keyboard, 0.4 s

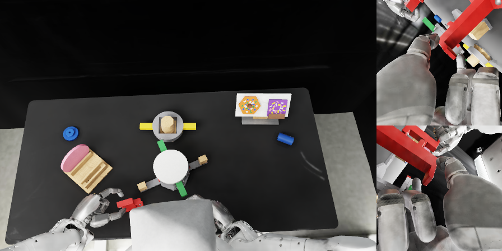R -26 1147 193, -94 34 3, -11 -21 -97, 40, tips -59 -67 200, -54 -115 198, -30 -76 98, -10 -80 91, 9 -86 81. L -248 1144 222, 85 49 17, -25 11 96, 42, tips -49 71 195, -48 122 195, -25 80 97, -5 82 92, 13 87 82. Camera 1240, -1 91 41, 100 2 0

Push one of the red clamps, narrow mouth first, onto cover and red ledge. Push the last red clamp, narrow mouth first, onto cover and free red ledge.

R> a12 f20 s1 z3 L> d11 f21 w2 z2
